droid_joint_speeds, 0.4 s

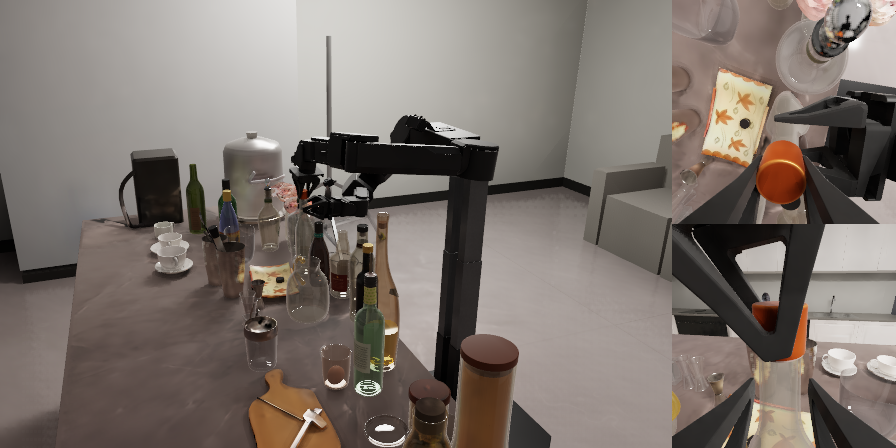R joints -23 40 64 -121 -32 -61 0, 432 -166 241, 99 12 12, 12 -99 0, 41. L joints 96 2 -98 78 95 -2 -71, 432 -161 291, 8 -21 -97, -99 -14 -5, 30. Camera 1002 1680 887, -33 -88 -34, -94 35 0

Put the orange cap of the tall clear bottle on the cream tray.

[0.00, 0.00, -0.01, 0.01, 0.00, 0.01, 0.00, 0.88, 0.06, 0.05, -0.04, 0.20, 0.18, 0.98, 0.04, 0.86]
